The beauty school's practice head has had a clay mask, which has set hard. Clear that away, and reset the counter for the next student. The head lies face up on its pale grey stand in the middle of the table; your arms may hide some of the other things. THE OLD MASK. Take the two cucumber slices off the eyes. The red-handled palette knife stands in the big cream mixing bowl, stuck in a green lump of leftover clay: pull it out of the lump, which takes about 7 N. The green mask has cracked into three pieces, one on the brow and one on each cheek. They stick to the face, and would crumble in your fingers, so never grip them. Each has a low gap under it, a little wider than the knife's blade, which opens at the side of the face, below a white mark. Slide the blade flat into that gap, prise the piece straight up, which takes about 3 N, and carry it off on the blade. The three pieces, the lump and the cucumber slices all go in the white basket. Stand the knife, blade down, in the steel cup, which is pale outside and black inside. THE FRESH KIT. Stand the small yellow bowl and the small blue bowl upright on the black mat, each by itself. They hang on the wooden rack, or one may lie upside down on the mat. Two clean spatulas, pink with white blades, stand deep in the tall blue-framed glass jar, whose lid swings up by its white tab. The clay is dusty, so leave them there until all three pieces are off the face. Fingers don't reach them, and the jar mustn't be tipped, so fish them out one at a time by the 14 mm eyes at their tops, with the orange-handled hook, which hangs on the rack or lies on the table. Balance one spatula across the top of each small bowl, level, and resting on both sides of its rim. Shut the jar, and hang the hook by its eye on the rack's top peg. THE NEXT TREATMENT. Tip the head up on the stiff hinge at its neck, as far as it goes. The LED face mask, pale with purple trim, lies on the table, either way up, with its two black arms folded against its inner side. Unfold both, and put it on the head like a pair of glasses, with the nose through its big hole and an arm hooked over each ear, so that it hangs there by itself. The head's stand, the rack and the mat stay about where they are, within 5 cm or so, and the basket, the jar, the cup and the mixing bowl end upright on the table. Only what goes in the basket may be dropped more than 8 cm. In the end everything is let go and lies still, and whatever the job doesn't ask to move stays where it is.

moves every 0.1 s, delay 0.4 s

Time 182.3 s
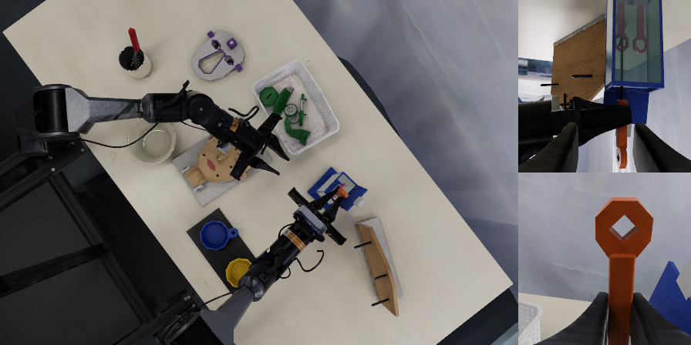C587 R553743246569515571572499430011 L517741260569551449559503581030

R501478499501500499490 L504501501
R501466499 L503501500
R501454499503500497490
R500449499503499497490
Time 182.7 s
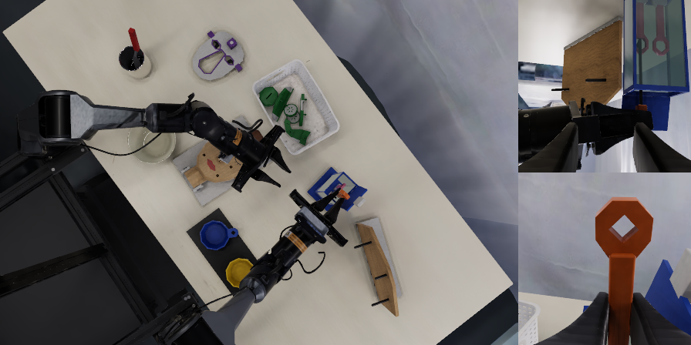C587 R553744246569516571572499430011 L517742256568552448560502580030

R500448498503499497490
R499448498503500497490
R499448498503500497490
R499448497503500497490
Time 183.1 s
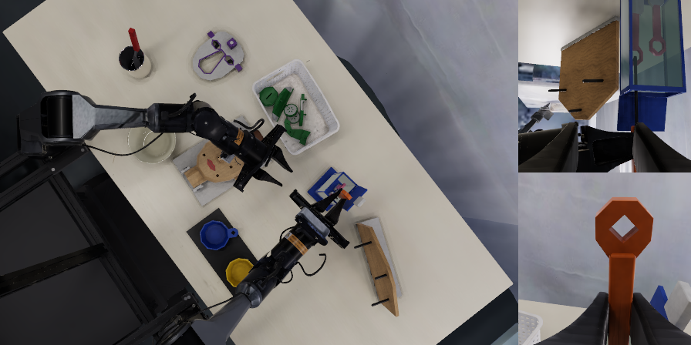C587 R553734246569514571572499430011 L518742257568553449559502580030

R499448498503500497490
R499448497503500497490
R498448496503501497490
R498448496502501497490
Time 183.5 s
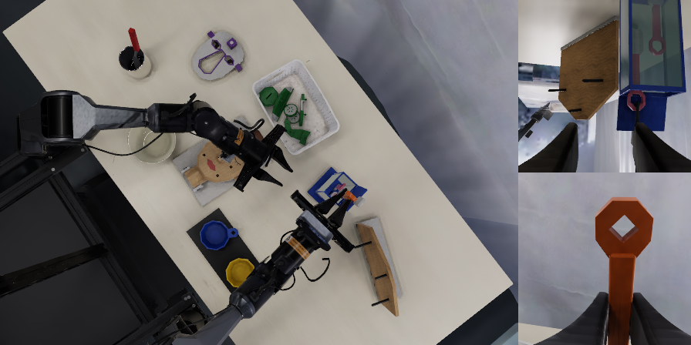C587 R552719246569511572572500431011 L518742257568553449559502580030

R487456499501498498490
R475465502500496500490
R466483505498494501490
R462496507498493501490
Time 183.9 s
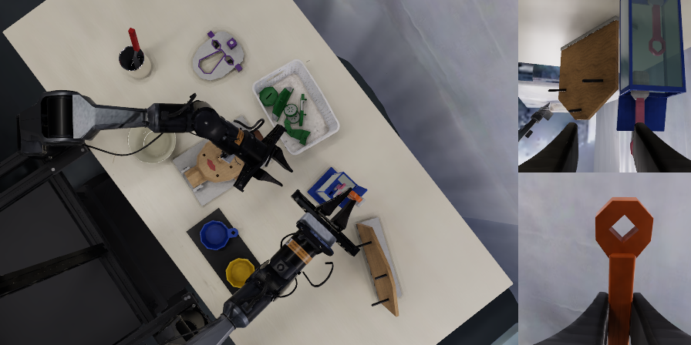C587 R552707246569508572572500431011 L518742257568553449559502580030

R466508506498494501490
R473515504498496502490
R480515502498497501490
R488506500
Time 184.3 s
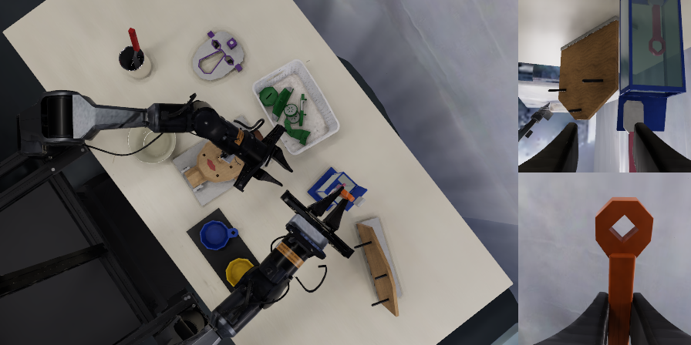C587 R543698248565509576576500435011 L518742257568553449559502580030

R490502500
R491499500502499499490
R491499500
R492498500502498499490
